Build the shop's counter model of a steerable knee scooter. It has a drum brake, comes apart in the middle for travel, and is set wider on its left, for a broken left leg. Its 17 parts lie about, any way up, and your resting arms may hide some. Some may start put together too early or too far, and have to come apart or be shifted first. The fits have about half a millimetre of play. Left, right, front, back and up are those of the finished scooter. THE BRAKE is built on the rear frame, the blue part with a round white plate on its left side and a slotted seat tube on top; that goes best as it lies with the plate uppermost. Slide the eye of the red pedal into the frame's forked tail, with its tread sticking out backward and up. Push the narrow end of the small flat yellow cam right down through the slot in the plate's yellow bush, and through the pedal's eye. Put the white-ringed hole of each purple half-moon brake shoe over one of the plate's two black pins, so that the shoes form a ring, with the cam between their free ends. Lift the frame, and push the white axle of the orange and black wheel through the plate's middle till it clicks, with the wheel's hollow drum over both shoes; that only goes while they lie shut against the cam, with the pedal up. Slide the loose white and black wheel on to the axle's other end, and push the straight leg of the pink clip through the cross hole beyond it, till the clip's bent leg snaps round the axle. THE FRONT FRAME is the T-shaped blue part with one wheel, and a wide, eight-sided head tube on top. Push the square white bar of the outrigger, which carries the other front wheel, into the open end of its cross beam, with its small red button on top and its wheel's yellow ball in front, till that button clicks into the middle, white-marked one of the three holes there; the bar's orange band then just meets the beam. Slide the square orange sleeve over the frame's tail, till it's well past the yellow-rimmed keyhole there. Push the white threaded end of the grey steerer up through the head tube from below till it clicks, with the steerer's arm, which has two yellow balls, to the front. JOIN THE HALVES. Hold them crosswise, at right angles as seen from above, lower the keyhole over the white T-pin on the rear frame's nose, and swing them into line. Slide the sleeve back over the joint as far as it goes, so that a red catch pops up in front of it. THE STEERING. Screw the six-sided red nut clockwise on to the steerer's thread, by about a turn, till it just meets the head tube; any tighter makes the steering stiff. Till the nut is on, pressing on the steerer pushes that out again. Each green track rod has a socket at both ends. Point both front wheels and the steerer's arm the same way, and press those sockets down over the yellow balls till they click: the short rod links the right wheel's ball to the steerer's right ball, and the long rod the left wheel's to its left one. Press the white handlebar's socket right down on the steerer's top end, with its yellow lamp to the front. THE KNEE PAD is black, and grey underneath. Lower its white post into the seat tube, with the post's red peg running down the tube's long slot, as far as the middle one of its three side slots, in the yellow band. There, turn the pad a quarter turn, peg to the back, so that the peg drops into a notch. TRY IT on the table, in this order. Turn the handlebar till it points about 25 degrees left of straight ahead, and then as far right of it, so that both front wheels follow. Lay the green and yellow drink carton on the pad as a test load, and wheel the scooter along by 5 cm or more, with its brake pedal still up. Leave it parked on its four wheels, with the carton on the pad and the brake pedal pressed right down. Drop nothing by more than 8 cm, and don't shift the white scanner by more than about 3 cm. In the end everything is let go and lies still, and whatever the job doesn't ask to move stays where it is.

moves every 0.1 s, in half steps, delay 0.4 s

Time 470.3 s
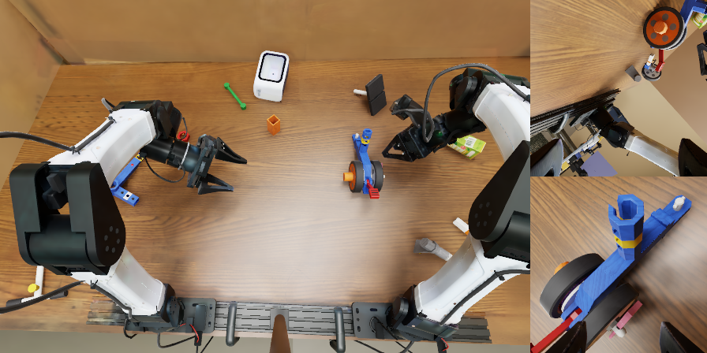C567 R572657331453588506572535560046 L474648315584553489547440565068

R629562404452476466500 L350518499472444549500
R629566402448476466500 L348512503474444549500
R629566398446478469500 L344506510476442551500
R619568398451478470500 L340506512477442553500
R609568399453480472500 L338508510474440551500
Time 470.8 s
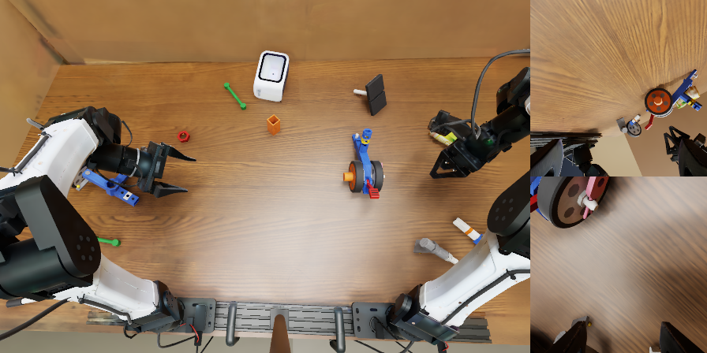C567 R596657314471594483574533559046 L445654317568573506529466589068

R576564416461482480500 L336514512472438551500
R543564428465486490500 L334520508468438550500
R518552449472488495500 L348526505470442545500
R506542462478490499500 L360530505474446543500
R503536470480492501500 L400530499480460533500
